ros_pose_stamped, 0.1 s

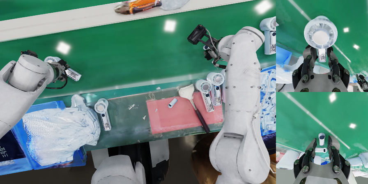R 506 -461 8, 3 -1 -100, 71 -70 3, 36. L 495 179 29, 0 1 -100, 77 -64 0, 31. Camera 506 -143 759, -20 2 -98, -12 -99 0
right_pose: {position: {x: 0.5063, y: -0.4611, z: 0.0078}, orientation: {x: 0.923, y: 0.384, z: 0.013, w: 0.013}}
right_gripper: {position: 0.0363}
left_pose: {position: {x: 0.4946, y: 0.1790, z: 0.0290}, orientation: {x: -0.906, y: -0.423, z: -0.001, w: 0.003}}
left_gripper: {position: 0.0310}

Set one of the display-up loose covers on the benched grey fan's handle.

right_pose: {position: {x: 0.5059, y: -0.4611, z: 0.0078}, orientation: {x: 0.923, y: 0.384, z: 0.011, w: 0.012}}
right_gripper: {position: 0.0356}
left_pose: {position: {x: 0.4947, y: 0.1789, z: 0.0290}, orientation: {x: -0.905, y: -0.426, z: 0.001, w: 0.001}}
left_gripper: {position: 0.0188}
